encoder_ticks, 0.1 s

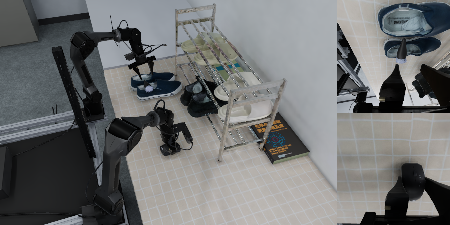R joints 40 110 -71 -7 50 43, 300 -68 33, 14 0 -99, 3 -100 0, 51. L joints 21 84 -64 -22 71 -66, 282 335 145, 19 -29 -94, 98 11 16, 57. Camera 81 -788 1037, 19 67 -72, 96 -28 0
2498,3299,1244,1969,2613,2543,51,2292,3002,1322,1802,2855,1296,57

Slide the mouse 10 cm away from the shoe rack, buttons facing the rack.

2495,3307,1248,1969,2601,2537,41,2280,3040,1346,1811,2822,1293,56
